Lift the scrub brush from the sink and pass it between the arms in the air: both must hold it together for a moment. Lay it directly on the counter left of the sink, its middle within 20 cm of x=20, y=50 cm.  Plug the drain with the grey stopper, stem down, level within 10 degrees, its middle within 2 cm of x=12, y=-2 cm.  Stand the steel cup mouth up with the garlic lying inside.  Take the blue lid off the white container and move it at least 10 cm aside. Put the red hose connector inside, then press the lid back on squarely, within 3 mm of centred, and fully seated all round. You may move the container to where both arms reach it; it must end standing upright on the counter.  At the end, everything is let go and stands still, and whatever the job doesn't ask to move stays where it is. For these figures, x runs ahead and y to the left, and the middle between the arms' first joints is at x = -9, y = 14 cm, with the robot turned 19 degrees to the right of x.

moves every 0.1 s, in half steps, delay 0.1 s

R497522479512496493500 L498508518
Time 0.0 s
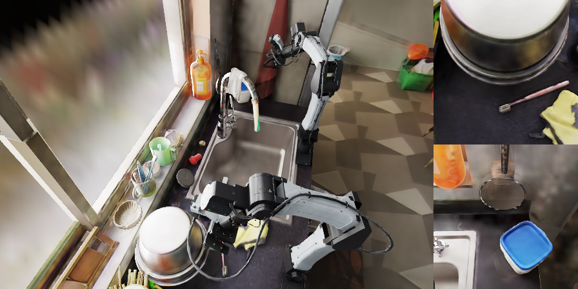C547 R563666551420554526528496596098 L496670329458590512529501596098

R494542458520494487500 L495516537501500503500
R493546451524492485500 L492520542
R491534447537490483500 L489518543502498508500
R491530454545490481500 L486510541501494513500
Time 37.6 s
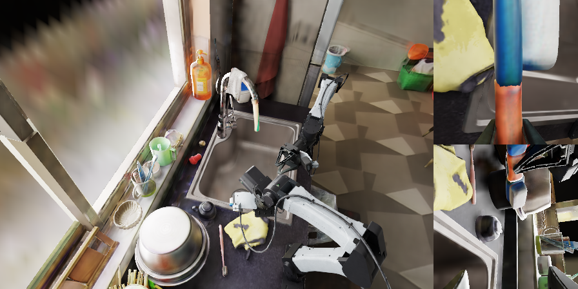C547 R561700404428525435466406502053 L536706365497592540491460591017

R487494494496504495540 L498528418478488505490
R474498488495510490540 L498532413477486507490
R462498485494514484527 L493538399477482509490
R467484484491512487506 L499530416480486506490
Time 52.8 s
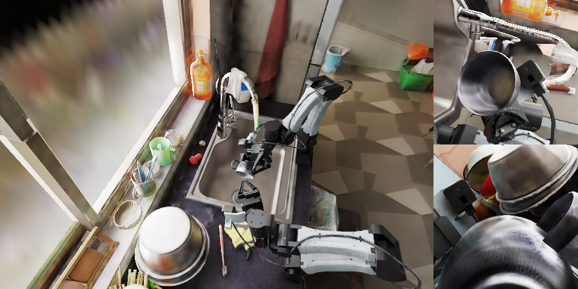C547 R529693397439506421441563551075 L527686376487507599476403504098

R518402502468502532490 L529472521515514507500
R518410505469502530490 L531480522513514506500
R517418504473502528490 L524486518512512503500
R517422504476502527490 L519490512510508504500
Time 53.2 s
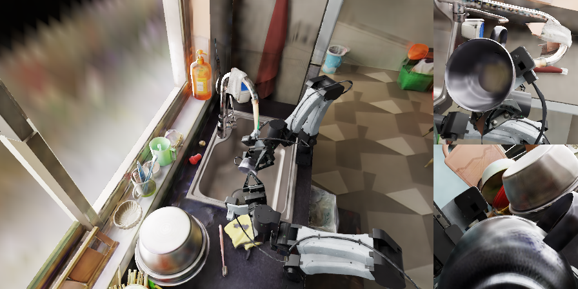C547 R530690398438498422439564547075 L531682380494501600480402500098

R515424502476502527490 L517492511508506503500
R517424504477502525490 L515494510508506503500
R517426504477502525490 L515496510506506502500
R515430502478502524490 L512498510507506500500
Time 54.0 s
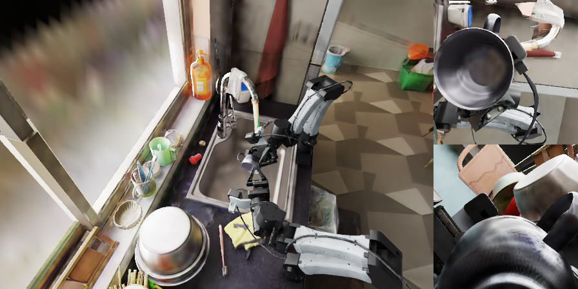C547 R532686398437490423437564544075 L534678382500496600482402496098

R507446500485500519490 L503508499
R507446500485500519490 L503510499
R507448500486500517490 L503508499
R504458500489500514490 L503504499
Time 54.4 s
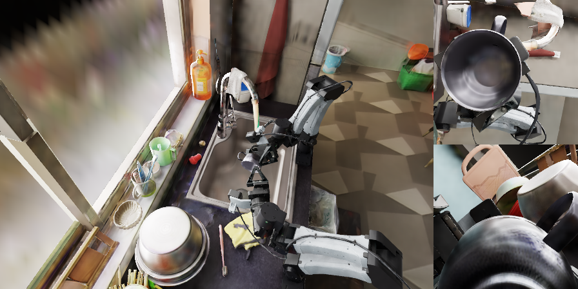C547 R533683398437486423434563542075 L534679382500496600481402496098

R502466501492500512490
R502474501495500508490
R500484500497500505490
R498490499
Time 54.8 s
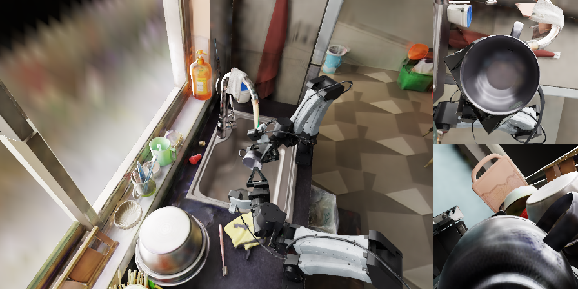C547 R533680399438481424432561540075 L534680382500496600481402496098

R498492499
R498496499
hold
hold
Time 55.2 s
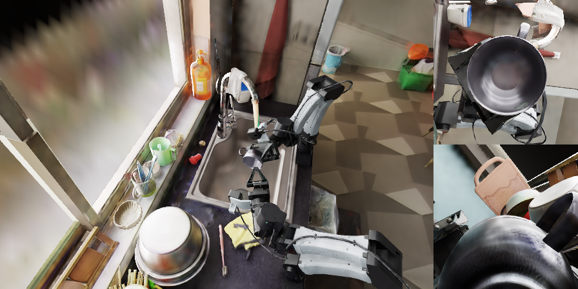C547 R533679398438480424431561540075 L534680382500496600481402496098

hold
L495502523
L492502547
L488498559
L479486555501494506500
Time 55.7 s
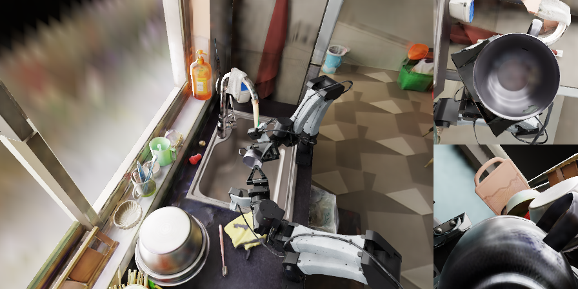C547 R533679398438479424431561540075 L535684389504499600474403500098

L477468533506490513500
L481458526508490517500
L485464528508492514500
L488472523506496513500
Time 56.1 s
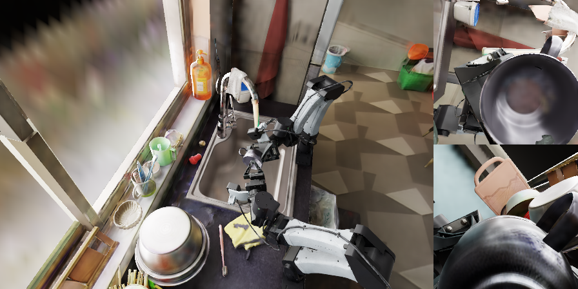C547 R533679398438480424431561540075 L534683394501499600476403499098

L488474523505496510500
L487472520507496512500
L492470523507498512500
L494470517507500512500
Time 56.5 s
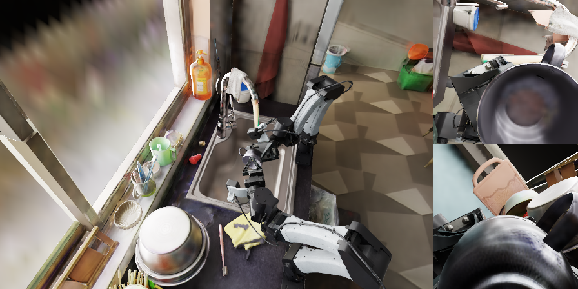C547 R533679399437479425432561540075 L533684397500500600476403500098

R502504497 L496468517507500512500
R501504498 L494466517507498512500
R501504498 L495466523507500512500
R501506498 L495464523509500513500
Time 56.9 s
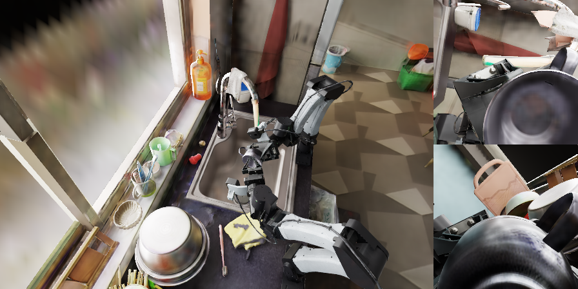C547 R533678399438479425431561540075 L533685399499501600475403500098

R501508498 L495464516509500513500
R501508498 L496462510510500514500
R500508500 L497460505510500514500
R500508500 L497460505510502514500
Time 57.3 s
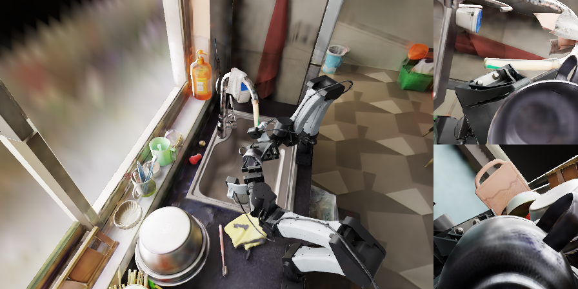C547 R533678399438479424431561540075 L533685400499501600475403501098

R500508500 L498460506510502514460
R500508500 L498460506510502514460
R500504500 L500468504507502512460
L502488501503502507460
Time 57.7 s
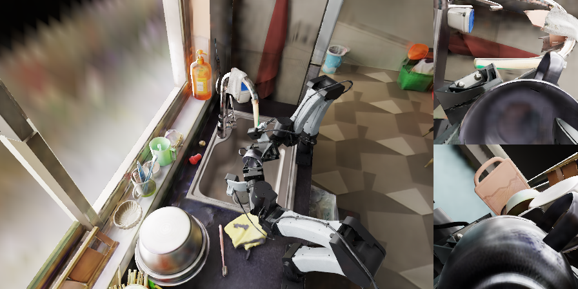C547 R533678399438478424431560539075 L532681401499498600479402498050

R498508499 L500488500502500504460
R498522499504500493490 L496482500504498505470
R497532498506500490490 L494480498506498506485
R498536496509500489490 L494478498506498506494
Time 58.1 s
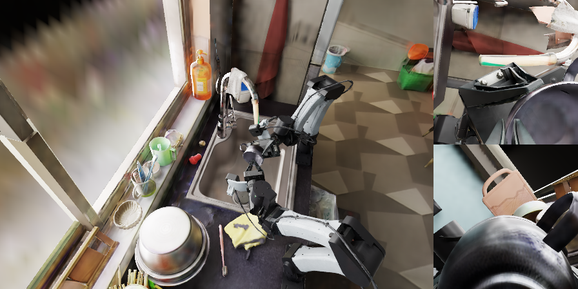C547 R533674399439473426428559538075 L533682401501499600478402500007

R498536496509500489490 L496480500506498506494
R498536496509500489490 L497480498506498506494
R498534496509500489490 L497482498506498506494
R498534496509500489490 L497482498506498506494
R498534496509500489490 L497482498506498506494
R498536496509500489490 L497482498504498505494
R498536496509500489490 L497484498505498503494
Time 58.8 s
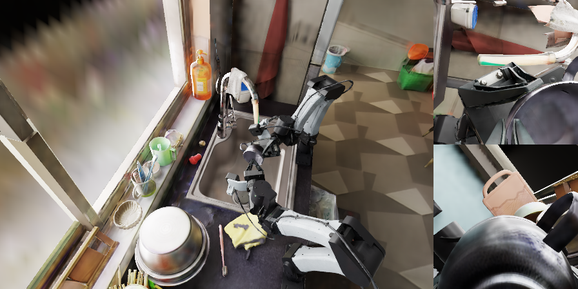C547 R534673399439473426428559538075 L533681401501498600479402499013

R498536496509498489490 L497484498505498503494
R496538495509498489490 L497486498505498503494
R496538495509498489490 L497486498505498503494
R497538493509498489490 L498496499505498503540
R496538495509498489490 L500504500505498503540
R498536496509500489490 L503518499502498501529
R499524497504500493490 L508542498496502495500
R498526496505500492490 L509548482494502494500
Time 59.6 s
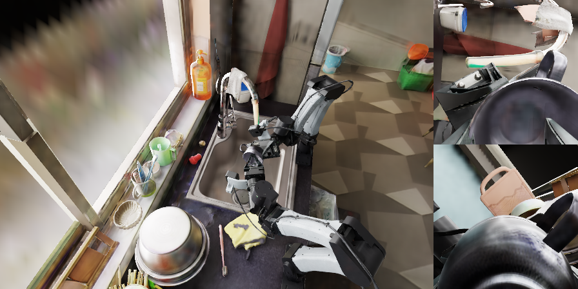C547 R533675399439475425429558539075 L533678401500494600484402494048

R498526496505500492490 L509550468493502493500
R497524498505500492490 L507548455492502490500
R495520504503502492490 L508540450492502490500
R491520506503502492490 L509540463490502489500
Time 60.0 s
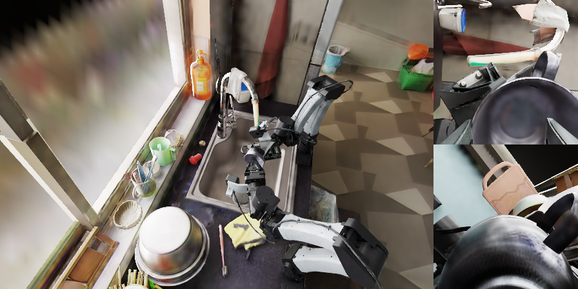C547 R535675397441476423428558537075 L532678394499492600487401492049

R490522508503504492490 L507536471490502486540
R487520509503506492490 L510542478487504483540
R492462512491506511490 L510574488479510470531
R495428511483506523490 L511596498473514461510
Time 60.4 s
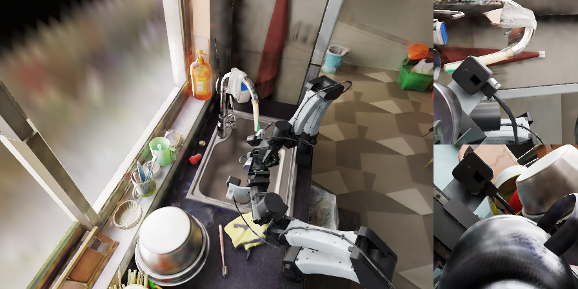C547 R534689397439492422437564543075 L531669389496483598499401483095

R498426511482504524490 L509596496469514459506
R500426507483504523490 L510588492470514457500
R501432506484502521490 L509590496470514457500
R502446504486502517490 L510600506470516455500
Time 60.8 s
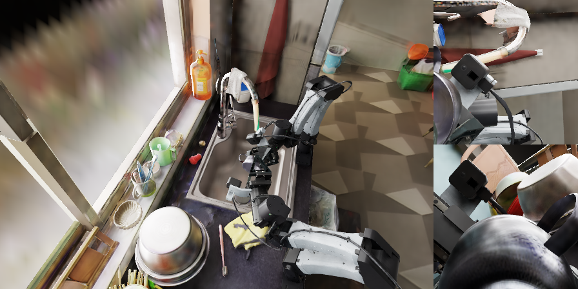C547 R533682398438484423433562541075 L532666386496482598503402482098

R503468502491500511490 L508614514467516451500
R502490501 L505614515468514449500
L503612514470512450500
R500506500 L503610514471512453500
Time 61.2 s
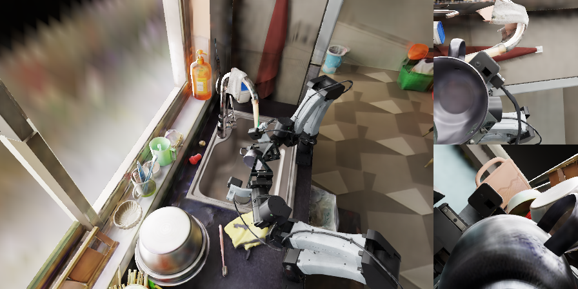C547 R534678398439478424431560539075 L533668386498484599500401484098

R498510499 L504602512473510457500
R498510499 L504590509475508461500
R498512499 L503568507480504468500
R499510497 L502544504486502477500
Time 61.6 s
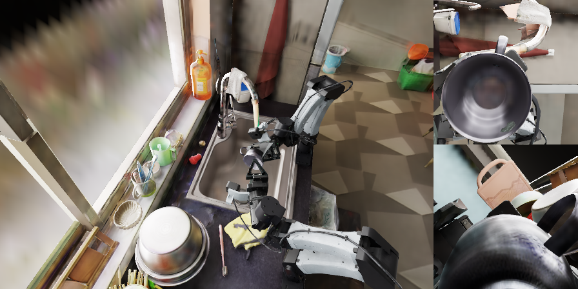C547 R534678398439478424431561539075 L532677387499493600486401493098

R499510497 L502528501491502485500
R501510498 L502518501495500490500
R501508498 L500510500497500493500
R501508498
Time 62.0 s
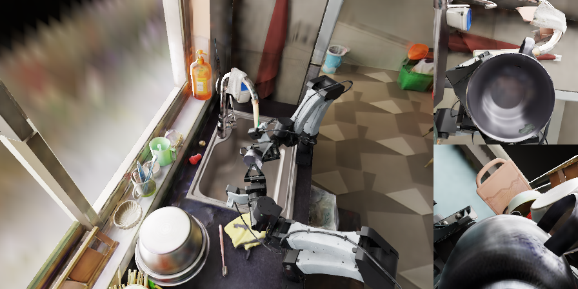C547 R534678398438479424431561539075 L532680387500497600480402497098

R501506498
R501506498
R501506498 L498496499
R501504498 L498496499
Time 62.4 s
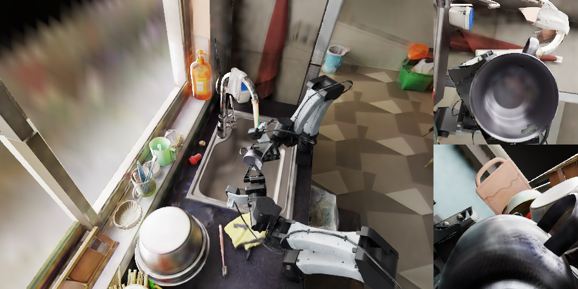C547 R534679398438479424431561539075 L532681387500497600480402497098

hold
hold
hold
hold
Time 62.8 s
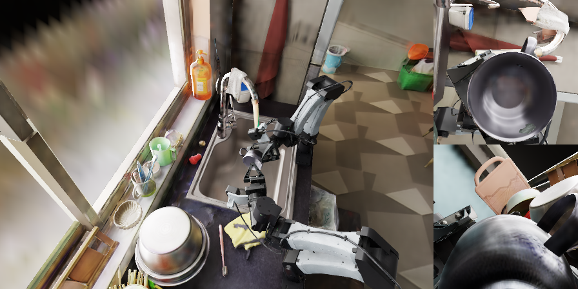C547 R533679398438480424431561539075 L532681387500497600480402497098

hold
L501496513
L501494524
L500494533
L494492536
L488484533503494507500
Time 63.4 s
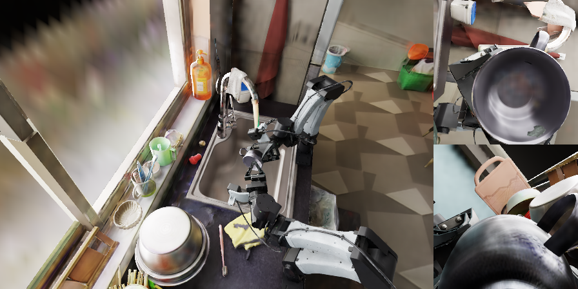C547 R533679398438480424431561539075 L535683392503498600477403499098

L486476534504494509500
L483476530505494510500
L485476528504494509500
L486478522505494508500
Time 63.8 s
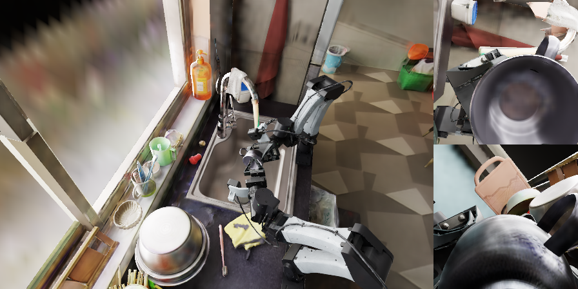C547 R533679398438480425432561540075 L534682395502498600477403499098

L490480522505496508500
R504502498 L494480525505498508500
R505502496 L496480528503500507500
R508504491 L498482522503500507500
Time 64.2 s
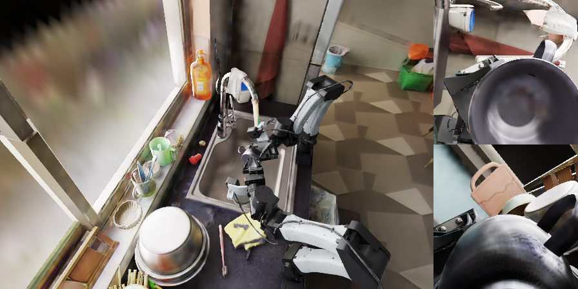C547 R532678400435479427433561542075 L532681397498497600478402497098

R510504488503492499490 L503484518503502507500
R512508484506490499490 L504488517501504506500
R512508484506490499490 L505488515501504506500
R514510483506490499490 L505488515501504506500
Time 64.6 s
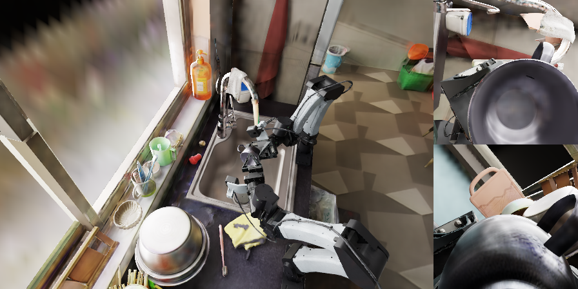C547 R531678401434478428433561542075 L532681398497497600479402496098

R514510483506490499490 L506488513501504506500
R514510483506490499490 L506490513500506504500
R515510481506490499490 L507490512500506504500
R515510481506490499490 L507490512500506504500
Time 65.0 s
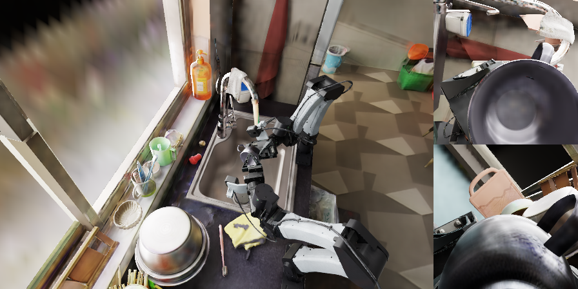C547 R531678401434478428433561542075 L531681398496497600479402496098

R515510481506490499490 L507490512500506504500
R515510481506490499490 L507490512500506504500
R515510481506490499490 L507492512500506504500
R515512481507490497490 L507492512500506504500
R515512481507488497490 L508494510500506504500
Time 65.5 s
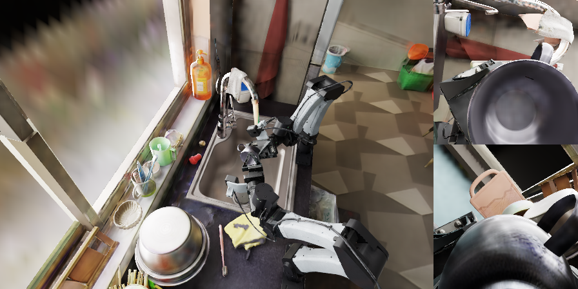C547 R531677401434477429433561542075 L531680399496496600479402496098

R515514481507488497490 L508494510500506504500
R515514481507488497490 L508494510500506504500
R515514481507488497490 L508494510500506504500
R515514481507488497490 L507492493500506504500
R515514481507488497490 L507490478501506503500
R515514481507488497490 L508488462501506503500
R510510488504494498490 L504490453
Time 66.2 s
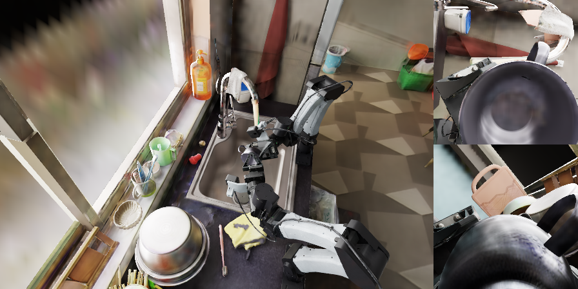C547 R533679398439480424431561539075 L532678397499495600481402495098

R499500502 L502498463
R492498509499506502490 L504506479495502497500
R492496509497506501490 L503506495496502495500
R492494509497506501490 L500508504496502495500
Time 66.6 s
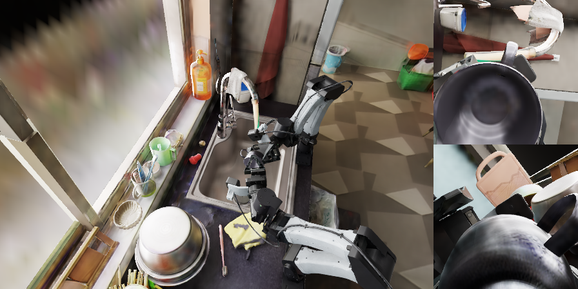C547 R534680397440481422431561539075 L533677393500495600482402495098

R493494507 L497506512
R494494506 L495504518
R497494505 L495500523
R498496503 L490494522
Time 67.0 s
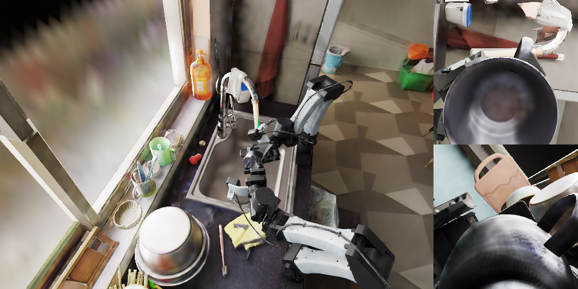C547 R534680398438481424431561540075 L534679395503498600479402498098

R499496502 L488488516502494504500
R502496501 L488486516504492505500
R502496501 L488486516503492507500
R502496501 L488488516504494505500
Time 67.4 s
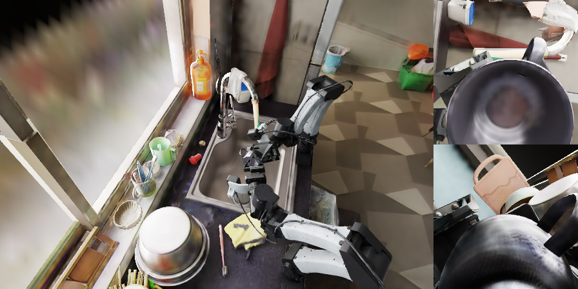C547 R534679398438480424431561540075 L534680398503498600478402499098

L486488515504494505500
L486488515504494505500
L488486511506494506500
L488484507505494508500
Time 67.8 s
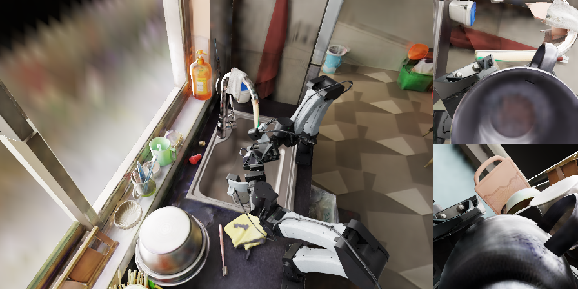C547 R534679398438480424431561540075 L534681400502499600478402499098

L489484502505494508500
L489484502504494505500
L490484501504494505500
L490484501504496505500
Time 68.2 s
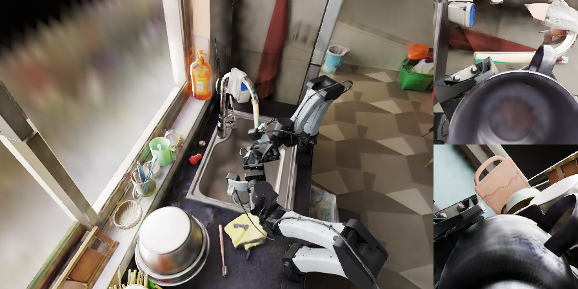C547 R534679398438480424431561539075 L533680400501498600479402498098

L492486502504496505500
L494490501
L496496500
hold
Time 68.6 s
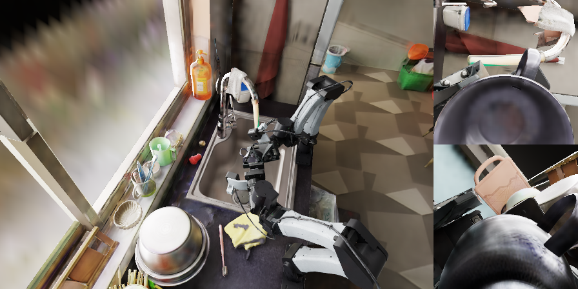C547 R534679398438480424431561539075 L533678400500496600481402496098

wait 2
L500506500
L500510500
L500510500498500499460
L501510498498500499460
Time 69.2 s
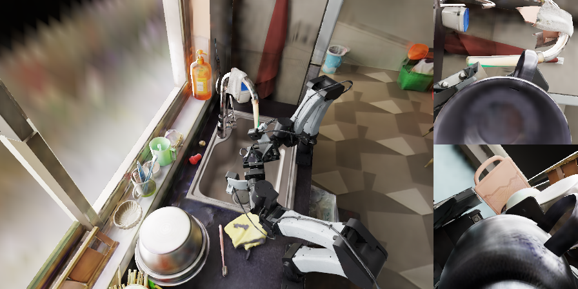C547 R534679398438479424431561539075 L532679400500496600481402496078

L501508498498500499460
R498504499 L501506498500500500460
R498504499 L501506498500500500460
L501506498500500500460
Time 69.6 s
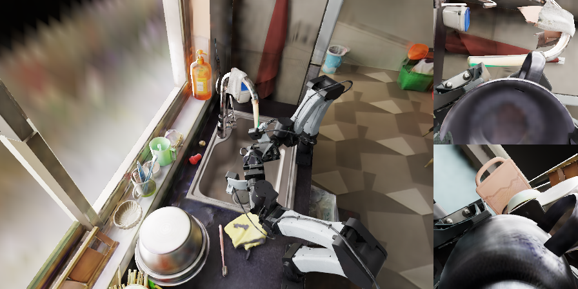C547 R534679398439479424431561539075 L533679400500496600481402496076

R498504499 L503506499
L503506499
L501506498
L501506498
L501506498
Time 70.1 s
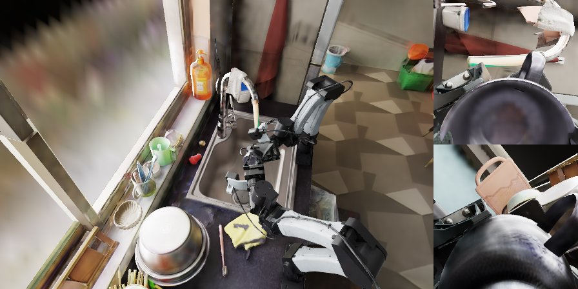C547 R534679398439479424431560539075 L533679400500496600481402496076

L503504499
L501504498
hold
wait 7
R500500500500500500525
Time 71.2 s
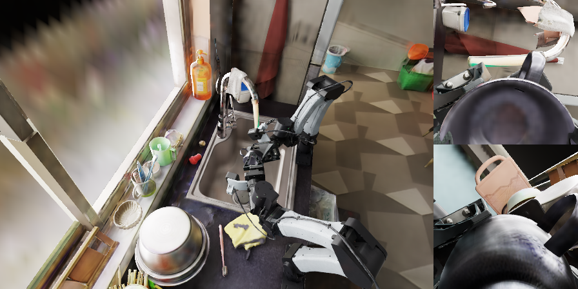C547 R534679398439480423431561539075 L533679400500496600481402496076

R498500499500500500525
R498500499500500500522
L499494502
L499490502
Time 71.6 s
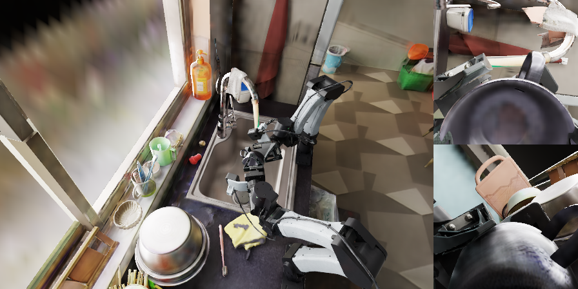C547 R534679398439480424431561539098 L533681400500497600482402497076

L499490502
L499490502
L499490502
R518506521 L499490502
R535510541 L499490502
R552518559 L490492482
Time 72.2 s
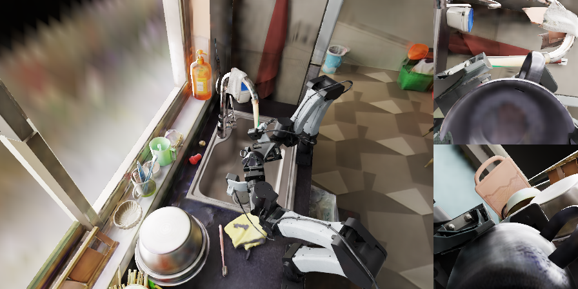C547 R535681402437481425433562541098 L533681400500497600480402497076

R563516564 L482494465
R550510544 L477504447496498507490
R537506524 L484516440492500509490
R523506505500494500500 L493538436480500516490
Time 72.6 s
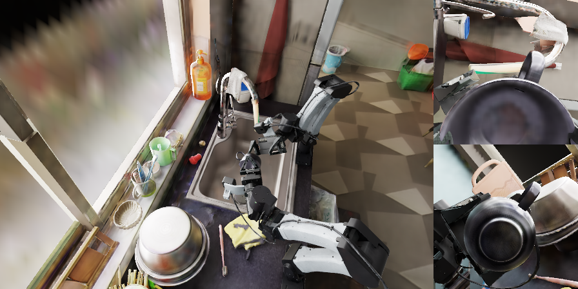C547 R541681409437479425432560541098 L528678393495496600484401495076

R519508500 L497558434470500521490
R514508500 L499576431461498525490
R514508500 L500584429457498527490
R514510500 L499580431456498529490
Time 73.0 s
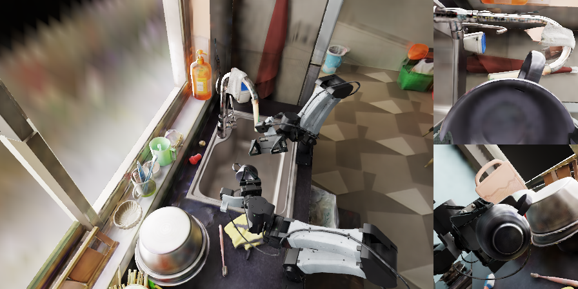C547 R541681409437479425431560541098 L524684382488508599498400508076

R514510500 L502578430456498531490
R510508499 L505578429456498531490
R506504499 L508576427456498531490
R503504499 L508572427458500533490
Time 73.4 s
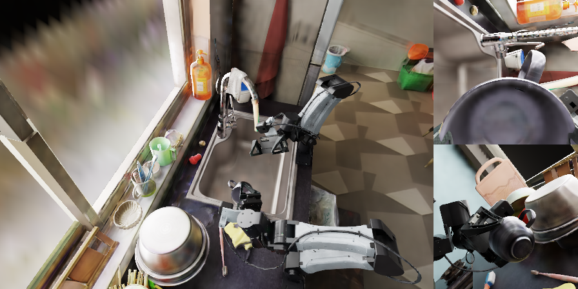C547 R543682409438480424431560540098 L520694368475528593515406532076

L510566428460500534490
L509564430460500534490
L506564431460500534490
L505562429457498534490
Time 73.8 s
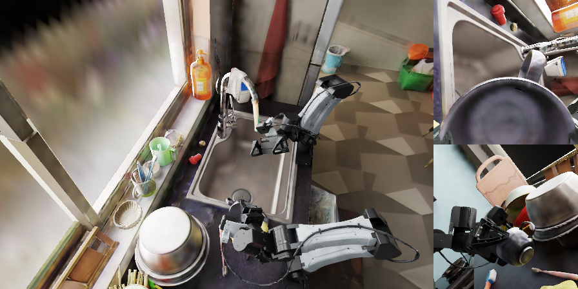C547 R543682409438480424431561540098 L518701357464538585526417549076

L502560430459498535490
L503558428458500533490
L506562428458500528490
L514552452470504517490
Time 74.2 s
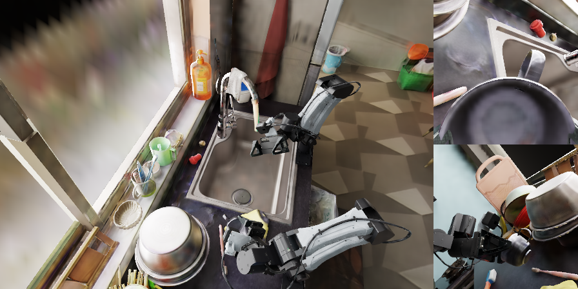C547 R543682409438480424431561540098 L514707344449547572537436568076

L520548454472508506490
L523546446472508499490
L522540443473504494490
L523528438470508495490
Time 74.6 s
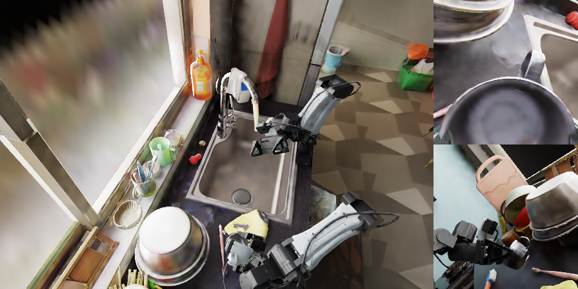C547 R543682409438480424431561540098 L514714333446556563536448578076

L526522436469510492490
L526520429469508490490
L530524431469510485490
L533528433471510482490
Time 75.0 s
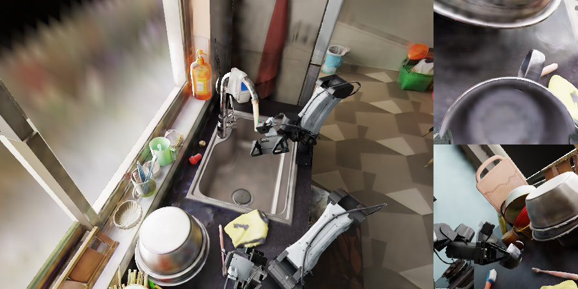C547 R543682409438480424431561540098 L514716319446568550535464586076

L532524435473508483490
L530526431473506483490
L530526431473506483490
L527524432474506481490
